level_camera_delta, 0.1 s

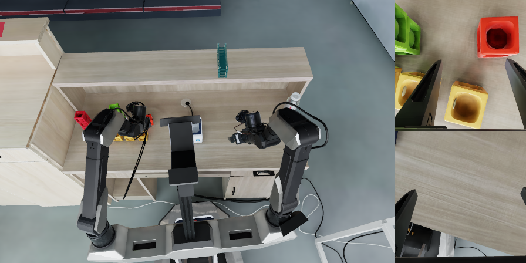R 173 968 536, -23 82 52, 95 6 32, 106. L -309 1035 651, -16 76 63, 97 0 25, 61. Camera 1108, -2 87 50, 100 2 0

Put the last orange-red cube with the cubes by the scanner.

L514503505500498500501
